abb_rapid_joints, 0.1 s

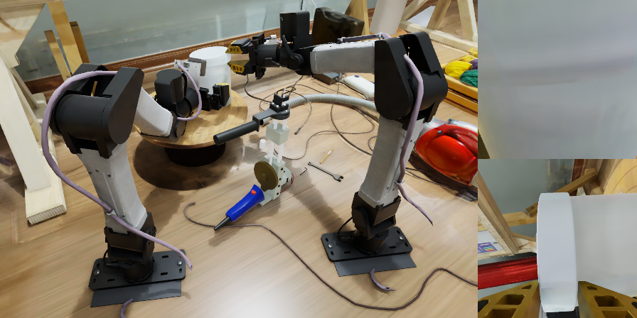R joints 20 96 74 8 -41 85, 426 9 295, 47 86 -17, -15 -12 -98, 24. L joints -18 94 41 51 15 -3, 430 73 217, 83 -55 -2, -55 -83 6, 92. Camera -339 86 615, 74 -10 -67, -13 -99 0
T_ROB_R: MoveAbsJ [19.9,96.0,74.0,8.4,-40.6,85.0], vmax, fine, tool0;
T_ROB_R: g_MoveTo 23.8;
T_ROB_L: MoveAbsJ [-18.4,93.5,41.0,51.4,15.2,-3.4], vmax, fine, tool0;
T_ROB_L: g_MoveTo 92.5;

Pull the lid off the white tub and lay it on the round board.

T_ROB_R: MoveAbsJ [19.8,94.2,73.8,14.6,-41.2,88.4], vmax, fine, tool0;
T_ROB_R: g_MoveTo 13.0;
T_ROB_L: MoveAbsJ [-18.7,93.9,40.2,50.2,16.3,0.6], vmax, fine, tool0;
T_ROB_L: g_MoveTo 82.4;
